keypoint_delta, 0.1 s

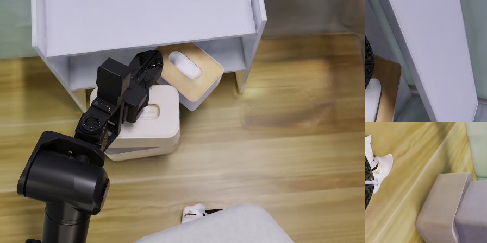R 59 1081 69, -72 44 53, 59 -1 81, 3. L -54 861 377, 42 41 81, 89 1 -46, 0. Camera 1124, 0 96 26, 100 0 0

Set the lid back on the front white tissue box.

R499504496503500504498501496 L500500500499500500499500500
